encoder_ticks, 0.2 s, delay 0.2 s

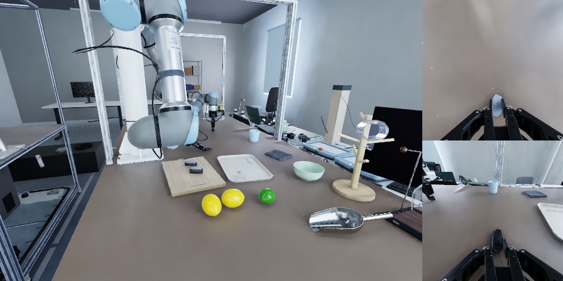R joints 4 -61 83 -53 39 71, 384 -65 16, 81 13 -57, 15 -99 -1, 29. L joints -49 -120 -75 -111 -122 -33, 585 354 23, 0 0 -100, -33 -95 0, 25. Camera 49 -1247 464, 29 91 -31, 95 -31 0
2093,1359,2998,1443,2489,2855,29,1490,687,1200,786,659,1670,25

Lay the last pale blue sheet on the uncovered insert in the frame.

2093,1359,2998,1443,2489,2855,0,1481,692,1174,809,654,1677,0
